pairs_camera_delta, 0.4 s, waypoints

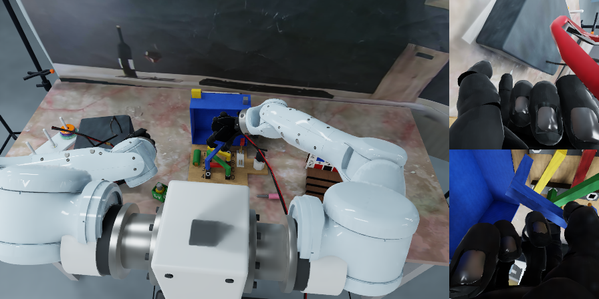R -24 0 1044, -18 77 62, 81 47 -35, 8, tips -20 -132 200, 0 -150 183, -7 -127 124, 12 -123 117, 18 -112 91. L -272 35 954, -37 57 73, 7 -77 63, 22, tips -6 131 209, 9 151 197, 4 121 123, 13 120 110, 28 119 94. Camera 915, 3 -64 -77

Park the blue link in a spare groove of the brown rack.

R: position x=-9 y=-18 z=-37 rotation rx=-1.0 ry=+14.2 rz=+19.5 grip=-5 thumb thumb_x=+0 thumb_y=+0 thumb_z=+0 index index_x=+0 index_y=+0 index_z=+0 middle middle_x=+0 middle_y=+0 middle_z=+0 | L: position x=+0 y=-1 z=+0 rotation rx=+0.0 ry=+0.3 rz=+0.1 grip=+2 thumb thumb_x=+1 thumb_y=+1 thumb_z=-1 index index_x=+0 index_y=+0 index_z=+0 ring ring_x=+0 ring_y=+0 ring_z=+0
